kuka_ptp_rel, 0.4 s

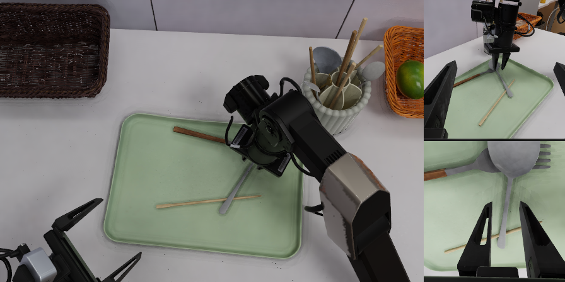R joints 38 142 -140 80 5 66, 341 -40 42, 1 14 -99, -47 -88 -13, 26. L joints -34 47 -6 -47 -15 0, 169 171 235, 66 -75 5, -76 -66 2, 96. Camera 71 27 925, 33 2 -94, 5 -100 0

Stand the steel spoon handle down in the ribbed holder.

R: PTP_REL {A1 0.24, A2 0.10, A3 5.74, A4 -5.02, A5 -0.15, A6 0.63}
R: GRIP(24.8)
L: GRIP(96.4)
